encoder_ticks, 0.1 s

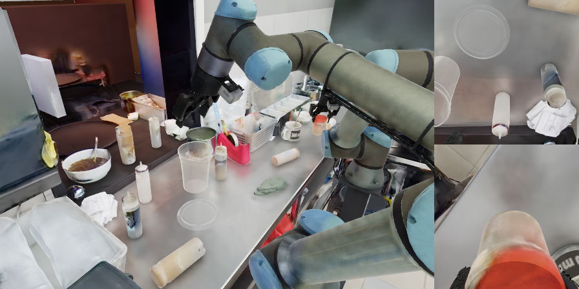R joints 33 -123 146 -131 -89 -5, 279 -491 154, 18 -24 -95, 79 62 0, 68. L joints 73 -126 111 -102 -83 -15, 373 370 431, 47 0 -88, -1 100 -1, 87. Camera -100 873 732, 53 -70 -48, -80 -61 0
2418,648,3712,558,1034,1993,68,2877,613,3311,882,1105,1874,87

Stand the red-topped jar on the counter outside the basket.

2418,691,3755,472,1034,1993,28,2877,613,3311,882,1105,1874,87
